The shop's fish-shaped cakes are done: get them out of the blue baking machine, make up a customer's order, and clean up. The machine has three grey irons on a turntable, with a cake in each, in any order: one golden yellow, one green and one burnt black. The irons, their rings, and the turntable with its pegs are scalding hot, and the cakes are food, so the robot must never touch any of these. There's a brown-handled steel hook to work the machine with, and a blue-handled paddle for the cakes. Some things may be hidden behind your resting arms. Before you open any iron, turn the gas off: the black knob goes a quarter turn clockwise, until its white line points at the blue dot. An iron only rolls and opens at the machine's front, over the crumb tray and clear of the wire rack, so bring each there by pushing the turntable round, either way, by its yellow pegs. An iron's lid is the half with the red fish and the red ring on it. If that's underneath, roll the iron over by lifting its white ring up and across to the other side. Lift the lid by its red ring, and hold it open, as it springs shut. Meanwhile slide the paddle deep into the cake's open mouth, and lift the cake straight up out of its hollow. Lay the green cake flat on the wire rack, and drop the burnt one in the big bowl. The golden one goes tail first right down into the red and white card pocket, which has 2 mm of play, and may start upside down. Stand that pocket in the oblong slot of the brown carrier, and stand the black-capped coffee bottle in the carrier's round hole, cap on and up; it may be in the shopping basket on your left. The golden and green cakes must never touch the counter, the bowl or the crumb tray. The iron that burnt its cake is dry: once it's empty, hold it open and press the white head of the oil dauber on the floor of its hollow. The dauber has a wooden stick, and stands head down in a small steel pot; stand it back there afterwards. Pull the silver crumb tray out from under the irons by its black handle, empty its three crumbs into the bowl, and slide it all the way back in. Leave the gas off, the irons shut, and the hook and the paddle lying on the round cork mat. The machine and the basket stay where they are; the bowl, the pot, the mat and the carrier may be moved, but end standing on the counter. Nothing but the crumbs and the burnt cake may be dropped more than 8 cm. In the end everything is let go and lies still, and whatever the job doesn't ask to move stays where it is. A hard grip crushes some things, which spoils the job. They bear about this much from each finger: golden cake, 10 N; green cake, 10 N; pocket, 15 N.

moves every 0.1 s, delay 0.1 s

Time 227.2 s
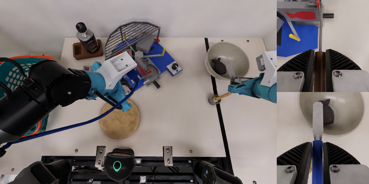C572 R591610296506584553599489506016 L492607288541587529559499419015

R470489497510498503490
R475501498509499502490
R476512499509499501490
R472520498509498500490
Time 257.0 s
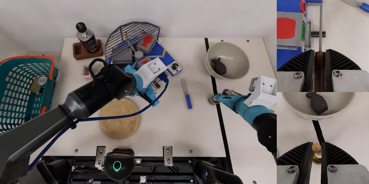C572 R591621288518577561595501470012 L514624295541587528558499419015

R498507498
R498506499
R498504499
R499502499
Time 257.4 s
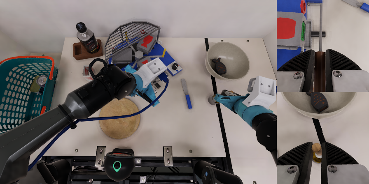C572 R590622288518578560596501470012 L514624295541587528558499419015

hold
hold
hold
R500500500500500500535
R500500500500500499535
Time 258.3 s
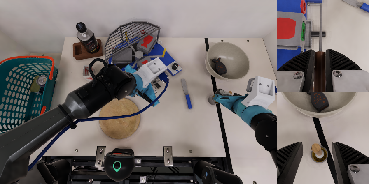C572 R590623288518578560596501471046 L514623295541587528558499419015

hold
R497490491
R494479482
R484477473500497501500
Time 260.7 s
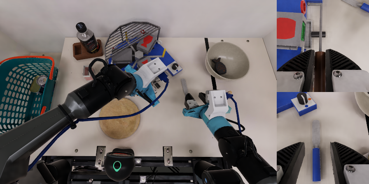C572 R561633290493567574600500509040 L514623295541587528558499419015

R497501502
R498499501
R499499501
R499499501
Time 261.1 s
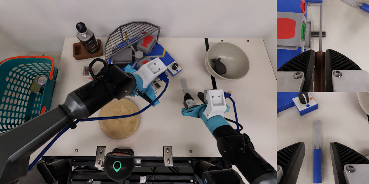C572 R561633290493567574599500510040 L514623295541587528558499419015

R499499501
hold
hold
R498512500496499499500
R497525499491498499500
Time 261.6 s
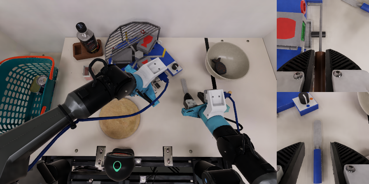C572 R561634290492567574599500510040 L514623295541587528558499419015

R498530499490498499500
R498528500491498499500
R499521501495498500500
R500515502
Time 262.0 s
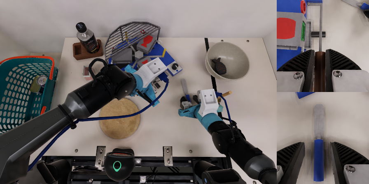C572 R559644289491575565599500513040 L514623295541587528558499419015

R501508502
R501504500
R502502498
R502502498
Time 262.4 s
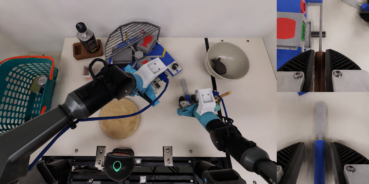C572 R559646290490575565599501514040 L514623295541587528558499419015

R502502497
R502502497
R502502498499501500461
R502502498499501500461
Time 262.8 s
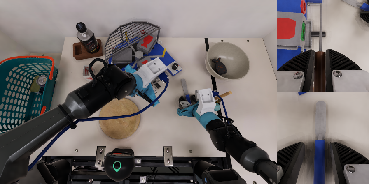C572 R559646290490575565599500515032 L514623295541587528558499419015

R502502498499501500475
R501502498499501500485
R501502498499501500485
R501502498499500500485
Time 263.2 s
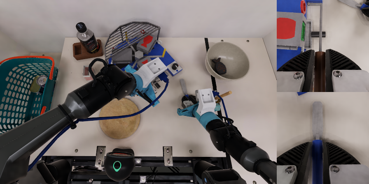C572 R559646290491575565599500514016 L514623295541587528558499419015

R500491498501499499490
R500479499502499498490
R495462496508497497490
R490447498514494497490
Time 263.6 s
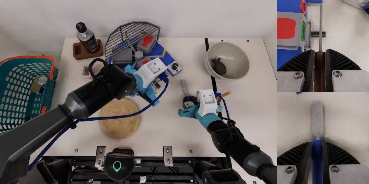C572 R560644288492576565599499514016 L514623295541587528558499419015

R478444492511487495490
R469449483504481493490
R467463479498480494490
R470474481496481496490
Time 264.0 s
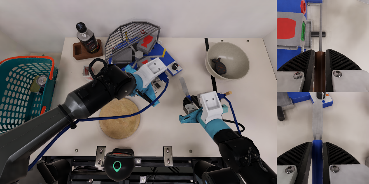C572 R553629284486572568596492528016 L514623295541587528558499419015

R473481484496484500490
R480485491498489501490
R483487494500491502490
R485488496501493502490
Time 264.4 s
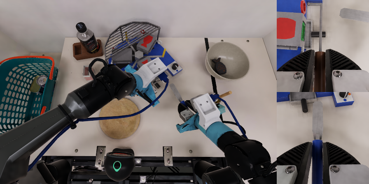C572 R546626278477577560590494543016 L514623295541587528558499419015

R485489497501493502490
R486488498501494502490
R488488499502494502490
R489489499502495502490
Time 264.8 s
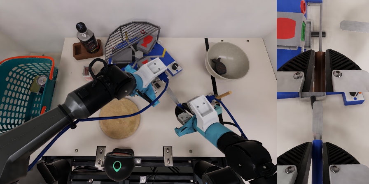C572 R543627275473579555587496549016 L514623295541587528558499419015

R489489499502495502490
R489489500502495502490
R491488501503496502490
R493488503504498502490
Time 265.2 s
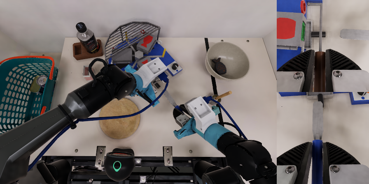C572 R541627274469580552585498552016 L514623295541587528558499419015

R495489504504499502490
R496489505504499502490
R496489505504499501490
R496489505504499501490
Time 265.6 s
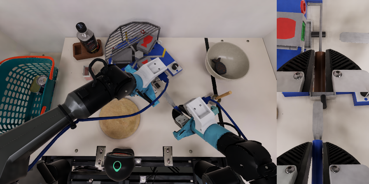C572 R539626273468579552584499554016 L514623295541587528558499419015

R498490505503500501490
R499493505
R500496503
R500498501
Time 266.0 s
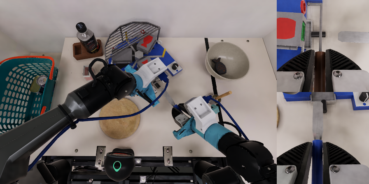C572 R539624274467578554584498554016 L514623295541587528558499419015

hold
hold
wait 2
L495500504500501500490
L491500508500502500490
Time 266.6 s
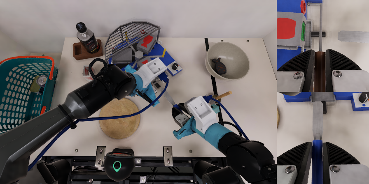C572 R539624274467577554584498554016 L514623295541587528558499419015

L487500510500503500490
L487500511499503500490
L486499513499502499490
L486498512500503499490
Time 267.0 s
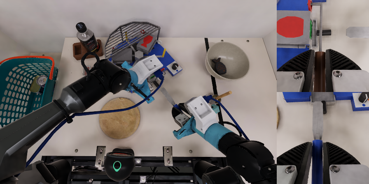C572 R539624274467577554584498554016 L510623298541587527555500417015

L492499506
L497500501
hold
hold
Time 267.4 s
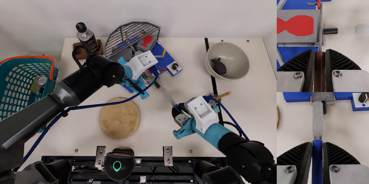C572 R539624274467577554584498554016 L507623301542587526553500415015

R494504513501501501490 L500496497
R487509526501501503490 L499493496
R486509529501501503490 L499491497
R484509528 L496479495
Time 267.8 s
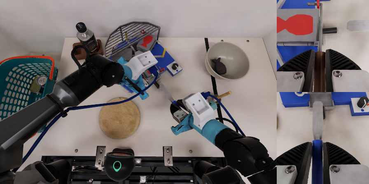C572 R537625279466576556585498553016 L507623300542587525552500415015

R484507526 L491469493
R488505517 L483464488
R494504508 L477465486
R498505501 L473474484
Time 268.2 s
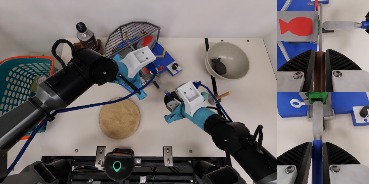C572 R533626287466575557585499553016 L504613298543587525552498415015

R499505499 L473483485
R499505499 L475490486
R499505499 L484496491
R499504499 L487500492
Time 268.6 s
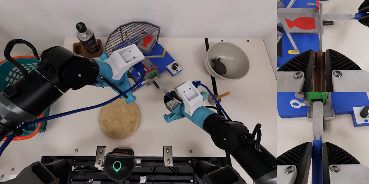C572 R532626287466575556585499553016 L496607293543586526553499415015

R499503499 L488501492
L488502492
L489503493
L491503493
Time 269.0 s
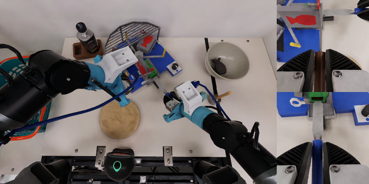C572 R532627287466576555585500553016 L493606291543586526553499415015

L491503494
L492503494
L492503494
L495503496
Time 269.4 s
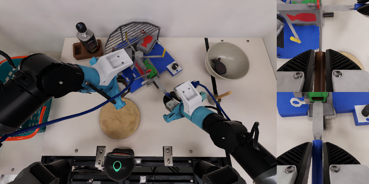C572 R532627287466576555585500553016 L490606290543587526553499415015

L497503497
L499503498
L499503499
L500502499
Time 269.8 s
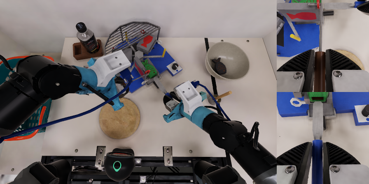C572 R532627287466576555585500553016 L489606289543587526553499415015

L500502499
L500502499
L500502499
hold
hold
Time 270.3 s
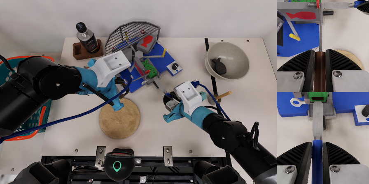C572 R532627287466576555585500553016 L489607289543587526553499415015

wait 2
R500501501
R499501503
R498501504
R497499506
R496498507
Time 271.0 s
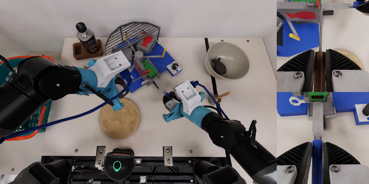C572 R532628287466576555585500553016 L489607289543587526553499415015

R496497507
R496497507
R497497507
R496497508
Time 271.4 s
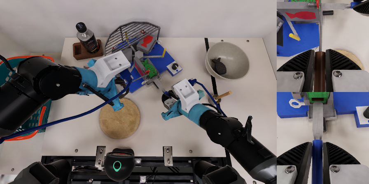C572 R531628289466576555585500553016 L489607289543587526553499415015

R500500500500500500490
R500500500
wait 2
R502499498
R503498496
R504497493501500501490
R505496491
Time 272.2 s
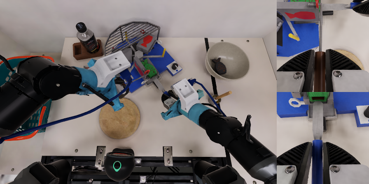C572 R531629289466577554585500553016 L489607289543587526553499415015

R504496493
R503497495
R502498496
R502499497
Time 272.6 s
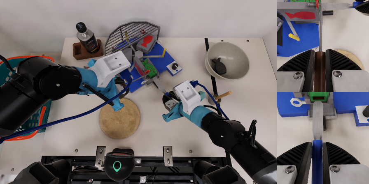C572 R531628288465576555584500554016 L489607289543587526553499415015

R502499497
R502499497
R501499497
R500500498
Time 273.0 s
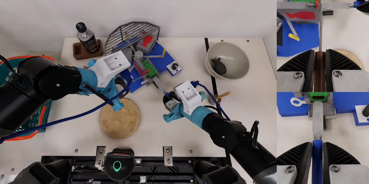C572 R532627287465576555584500554016 L489607289543587526553499415015

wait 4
R499499502
R499499504
R498498506
R498498507
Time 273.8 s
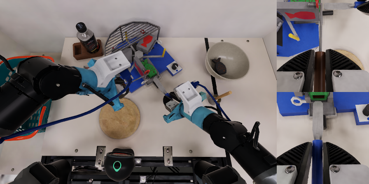C572 R532627287465576555584500554016 L489607289543587526553499415015

R498499507
R499500505
R499501504
R499500503
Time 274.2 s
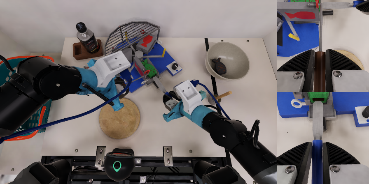C572 R532627288465576555584500554016 L489607289543587526553499415015

R499500503
R499500503
R499500503
hold
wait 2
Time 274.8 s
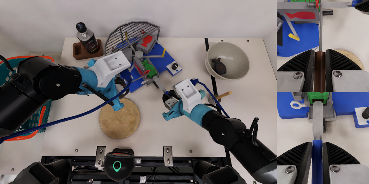C572 R531627289465576555584500554016 L489607289543587526553499415015

hold
R499500501
R498500502
R498500503
R498500504
R498500504
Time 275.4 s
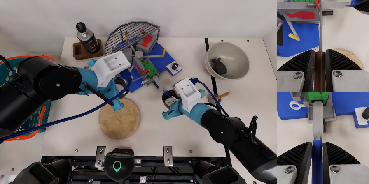C572 R531627289465576555585501553016 L489607289543587526553499415015

R497499504
R496499506
R495499508
R496498508
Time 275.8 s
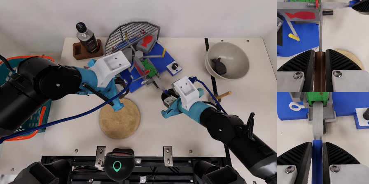C572 R530627290465576554585501553016 L489607289543587526553499415015

R496498508
R495498509
R496498508
R495498508
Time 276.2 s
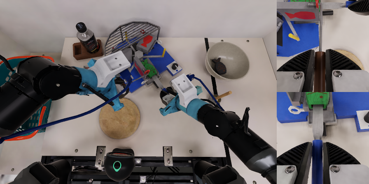C572 R529628293465577554585501553016 L489607289543587526553499415015

R495498509
R496498508
R496497508
R495497508
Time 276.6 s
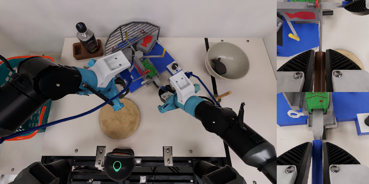C572 R528628295465577554585501553016 L489607289543587526553499415015

R495498508
R495498508
R495498509
R496498508
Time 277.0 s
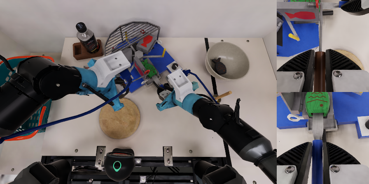C572 R526628297465577554585501553016 L489607289543587526553499415015

R496498508
R495498508
R495498508
R497498505
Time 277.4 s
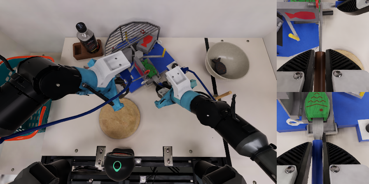C572 R525628299465577554585501553016 L489607289543587526553499415015

R498498503
R499498502
R499498502
R499498502
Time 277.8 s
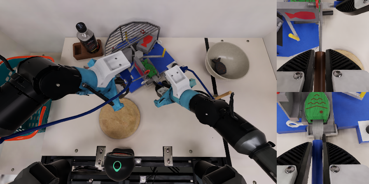C572 R525628299465577554585501553016 L489607289543587526553499415015

R499498502
hold
hold
hold
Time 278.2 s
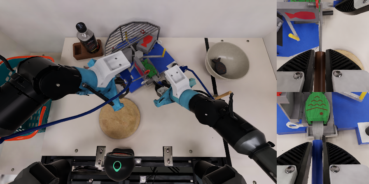C572 R525627300465576555585500553016 L489607289543587526553499415015

hold
R500494500
R500487499501500501490
R501482498
R501478497
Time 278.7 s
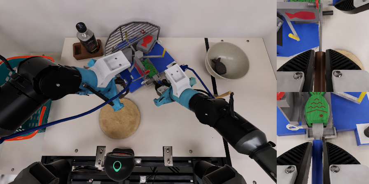C572 R525626300465576555585500553016 L489607289543587526553499415015

R507475495
R514475492
R513483493
R508490495
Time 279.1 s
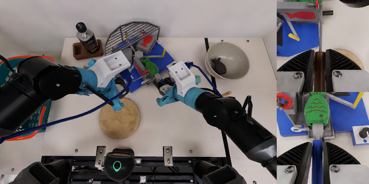C572 R527620299465576555585500553016 L489607289543587526553499415015

R503494497
R501495498
R501495499
R501494499
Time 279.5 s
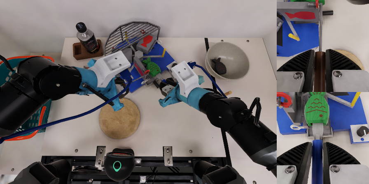C572 R528619298465576555584500554016 L489607289543587526553499415015

R501495499
R500497499
hold
hold
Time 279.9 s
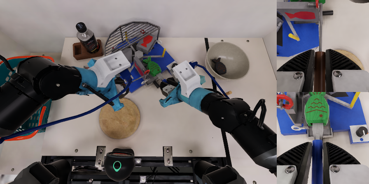C572 R528618298465575555584500554016 L489607289543587526553499415015

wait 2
R505490510501498500490
R509480521501497500490
R508482520500497500490
R506484523499497500490
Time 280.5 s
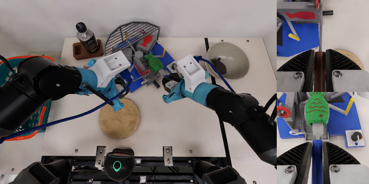C572 R530612302463574556584500555016 L489607289543587526553499415015

R505487526498496500490
R503492521498496499490
R494495525498497500490
R486499529498498500490
